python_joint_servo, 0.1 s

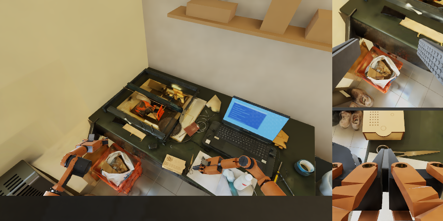R joints 114 -74 -117 -53 62 55 -73, 418 -170 72, 23 53 -82, 92 -38 1, 0. L joints -80 -89 104 -100 16 46 -19, 546 393 198, 72 1 -70, 0 -100 -2, 73. Torso joints 210. Base. Camera 55 1 1013, 66 0 -75, 0 -100 0
right.servo_j([1.988, -1.285, -2.040, -0.931, 1.073, 0.961, -1.279])
right.gripper.move(0.000)
left.servo_j([-1.392, -1.550, 1.817, -1.750, 0.281, 0.805, -0.339])
left.gripper.move(0.073)
torso.move(0.210)
base.move(0.000, 0.000, 0.000)

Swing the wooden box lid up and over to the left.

right.servo_j([2.004, -1.317, -2.049, -0.852, 1.081, 0.923, -1.327])
